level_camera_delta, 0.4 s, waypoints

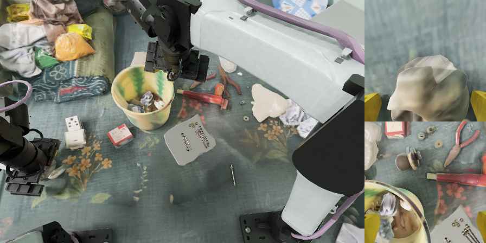R 8 378 344, 4 90 44, 99 3 -16, 94. L -341 529 112, -19 98 -1, 5 3 100, 85. Camera 552, 5 89 45, 100 -6 0

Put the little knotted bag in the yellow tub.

R577496491493534510501 L497500504502501501447
